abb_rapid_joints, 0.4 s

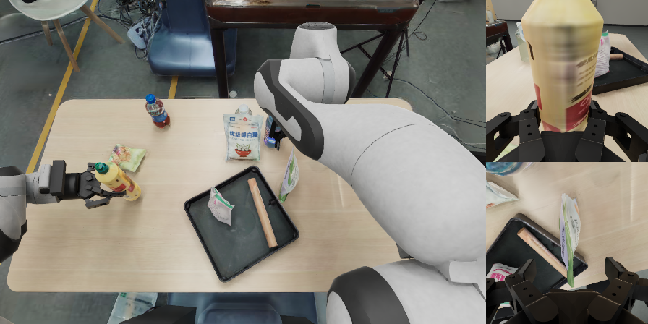R joints 6 24 5 -97 0 100 -23, 556 -147 211, -36 -3 -93, -18 -98 10, 85. L joints 17 31 24 -124 -66 87 114, 447 358 126, 24 -91 -33, -97 -26 1, 49. Camera 223 -32 895, 38 3 -92, 8 -100 -1
T_ROB_R: MoveAbsJ [6.0,23.6,4.6,-97.3,0.1,99.7,-23.3], vmax, fine, tool0;
T_ROB_R: g_MoveTo 84.9;
T_ROB_L: MoveAbsJ [17.3,31.2,24.5,-123.8,-66.4,86.9,113.8], vmax, fine, tool0;
T_ROB_L: g_MoveTo 49.2;

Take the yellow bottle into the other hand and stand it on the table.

T_ROB_R: MoveAbsJ [5.9,22.7,4.7,-98.4,0.0,100.1,-23.8], vmax, fine, tool0;
T_ROB_R: g_MoveTo 84.6;
T_ROB_L: MoveAbsJ [18.8,35.9,23.9,-120.9,-66.1,85.1,117.3], vmax, fine, tool0;
T_ROB_L: g_MoveTo 9.1;
